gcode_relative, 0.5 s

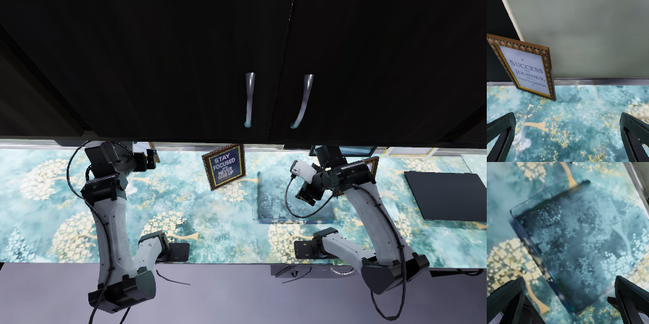R 180 -223 404, 29 28 -92, 85 -52 11, 88. L 276 351 496, 84 -1 -54, -2 -100 -1, 98. Camera -158 13 1112, 53 -3 -85, -2 -100 2

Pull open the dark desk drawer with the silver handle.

T1 G91 G1 X-75.5 Y30.8 Z-39.3 A-5.6 B15.1 C28.1 S68.0
